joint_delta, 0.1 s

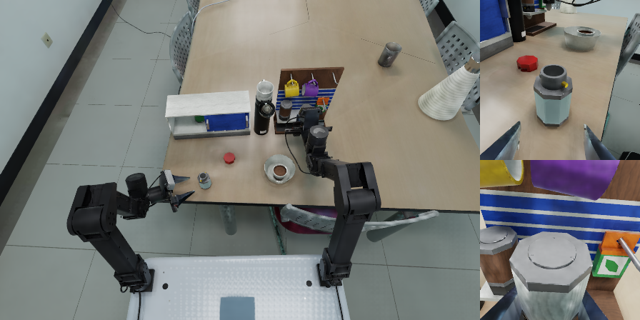R joints 3 112 57 46 4 -2, 550 -284 139, 98 0 -17, 0 -100 3, 44. L joints 4 105 28 43 69 34, 316 168 47, 37 -91 -20, -93 -38 0, 57. Camera -88 -31 921, 50 0 -87, -3 -100 -2

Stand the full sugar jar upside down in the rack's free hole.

R496561600473498517487 L500501500498501500501
